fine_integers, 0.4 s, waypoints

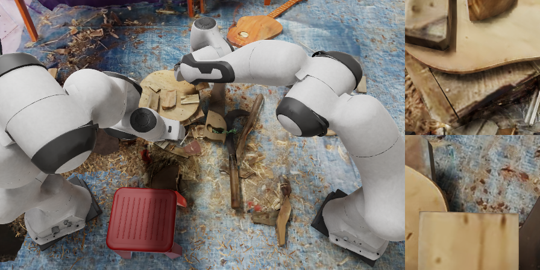R 499 49 138, -1 6 -100, 39 -92 -6, 56. L 263 188 117, 34 0 -94, -5 -100 -2, 75. Camera -234 14 1115, 45 1 -90, 5 -100 1
49904,4917,13820,-30212,-6141,-17,5599,26345,18756,11708,-30873,864,-5415,7506

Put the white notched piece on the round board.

50276,8512,13628,-30660,-5798,-478,5079,23503,19112,8962,-30749,231,-6201,7739
